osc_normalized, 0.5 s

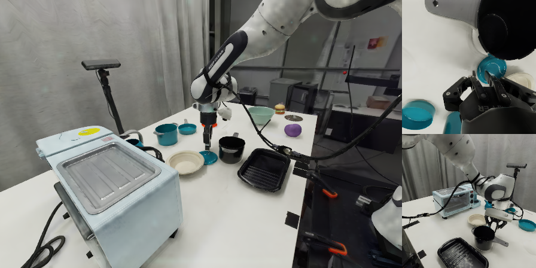R 634 -83 34, -5 13 -99, -39 91 14, 33. Camera 287 492 443, 49 -74 -45, -84 -54 -3

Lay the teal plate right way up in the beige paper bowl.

[0.000, -0.001, -0.001, 0.000, 0.000, 0.000, 0.26]
